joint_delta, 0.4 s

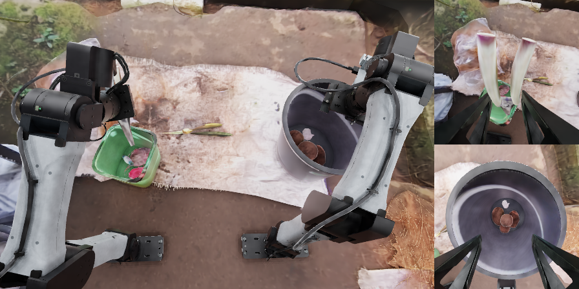R joints -24 99 117 -92 0 0, 313 -358 289, 25 -12 -96, -41 -91 1, 81. L joints -13 83 104 -78 -13 -18, 324 187 333, 56 10 -82, 17 -99 -1, 49. Camera 22 -28 850, 35 -3 -94, -2 -100 2

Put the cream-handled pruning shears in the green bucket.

R500500500500500500501 L560373234731463469457
